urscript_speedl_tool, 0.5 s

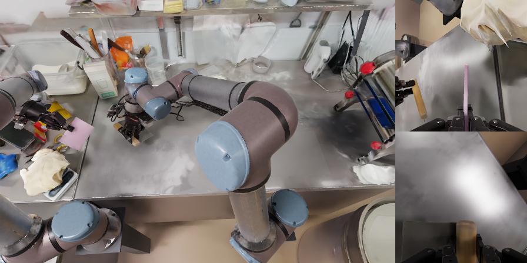R -274 809 467, -24 94 -24, -61 -34 -72, 28. L -548 798 506, 74 65 -18, -65 76 3, 6. Camera 923, 0 85 53, 100 0 0

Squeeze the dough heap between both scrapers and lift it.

speedl(in_tool([0.010, -0.021, 0.032, 0.19, -0.02, 0.01]), a=5) # right
rq_move(254) # right
speedl(in_tool([-0.026, 0.010, 0.043, 0.09, 0.07, 0.12]), a=5) # left
rq_move(254) # left
